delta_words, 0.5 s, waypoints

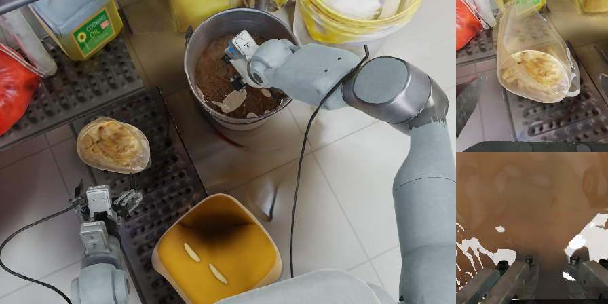R 22 1346 548, -24 94 26, 73 0 68, 11. L -260 1192 264, -12 55 83, 99 1 14, 101. Camera 1437, 0 97 26, 100 0 0

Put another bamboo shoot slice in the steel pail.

R left 2 down 34 away 2 tipnear 1 tipright 1 close 11
